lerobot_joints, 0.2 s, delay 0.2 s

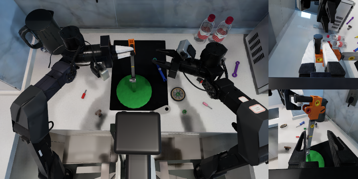R joints 16 87 -70 -16 48 -14, 389 -111 362, 41 91 -11, 91 -41 -3, 35. L joints -29 106 -102 -7 -59 91, 392 -9 403, 5 -100 0, -21 -1 -98, 10. Camera 74 -20 929, 32 0 -95, -4 -100 -1
{"right_j1.pos": 15.7, "right_j2.pos": 86.9, "right_j3.pos": -69.7, "right_j4.pos": -16.3, "right_j5.pos": 48.0, "right_j6.pos": -14.1, "right_grip.pos": 35, "left_j1.pos": -29.4, "left_j2.pos": 106.0, "left_j3.pos": -102.4, "left_j4.pos": -6.6, "left_j5.pos": -59.2, "left_j6.pos": 91.1, "left_grip.pos": 10}

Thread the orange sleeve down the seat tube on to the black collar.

{"right_j1.pos": 15.7, "right_j2.pos": 86.9, "right_j3.pos": -69.7, "right_j4.pos": -16.3, "right_j5.pos": 48.0, "right_j6.pos": -14.1, "right_grip.pos": 34, "left_j1.pos": -29.3, "left_j2.pos": 105.6, "left_j3.pos": -101.9, "left_j4.pos": -7.4, "left_j5.pos": -59.1, "left_j6.pos": 91.6, "left_grip.pos": 0}
